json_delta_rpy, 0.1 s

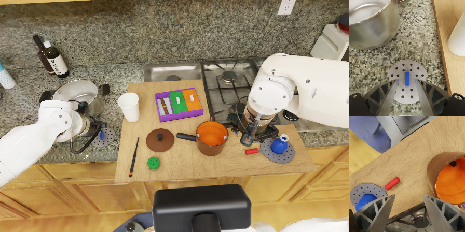R 365 -206 154, 19 -6 -98, 51 86 5, 44. L 491 332 71, 55 0 -83, 0 -100 0, 26. Camera -21 27 722, 65 -1 -76, -4 -100 -3

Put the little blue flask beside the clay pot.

{"right": {"position": {"x": 1.0, "y": -16.2, "z": 0.0}, "rotation": {"roll": -0.3, "pitch": -0.2, "yaw": -1.0}, "grip": 0.51}}
